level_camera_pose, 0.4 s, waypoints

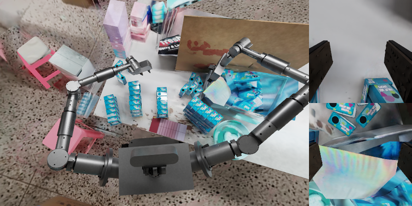R 384 1054 516, -5 100 3, 53 0 85, 78. L -73 1200 617, 27 94 20, 93 -30 19, 53. Camera 1340, 0 96 30, 100 0 0
R596763379495600503553500585078 L482800404527594520593470519053

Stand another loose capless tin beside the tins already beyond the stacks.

R596763380495600503552499586078 L537802379529590532587490451053
